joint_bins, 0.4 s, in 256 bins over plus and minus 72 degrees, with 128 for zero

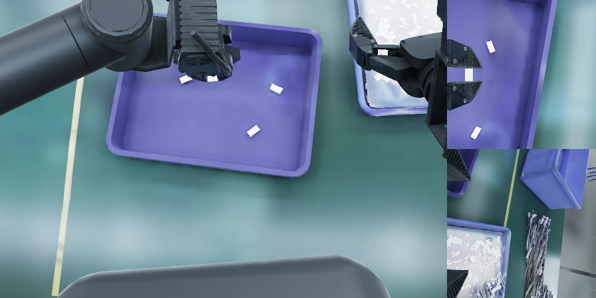R joints 0 -18 -8 -143 -48 82 -24, 480 -215 215, 81 14 -58, 17 -98 1, 108. L joints -66 27 -84 -87 142 26 77, 452 49 69, 14 0 -99, 5 -100 1, 19. Camera 138 -17 853, 23 6 -97, 2 -100 -5

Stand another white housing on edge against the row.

128 128 128 128 128 128 128 255 134 166 120 89 83 107 107 0
